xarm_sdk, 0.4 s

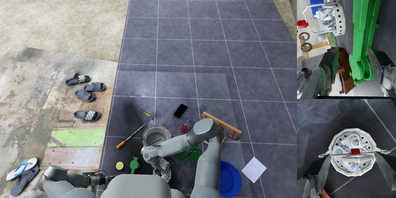R 209 -111 176, -19 -29 -94, -83 55 0, 63. L 173 167 63, 17 -92 -36, 6 37 -93, 41. Camera 73 -28 1434, 49 3 -87, 4 -100 -1
right.set_servo_cartesian([209.3, -110.6, 175.7, 179.9, -20.2, -123.6])
right.set_gripper_position(527)
left.set_servo_cartesian([173.3, 166.7, 62.6, -111.0, 6.6, -172.3])
left.set_gripper_position(340)

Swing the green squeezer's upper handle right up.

right.set_servo_cartesian([217.9, -100.7, 229.3, 180.1, -20.0, -123.5])
right.set_gripper_position(535)
left.set_servo_cartesian([173.1, 166.7, 62.7, -111.0, 6.7, -172.3])
left.set_gripper_position(332)
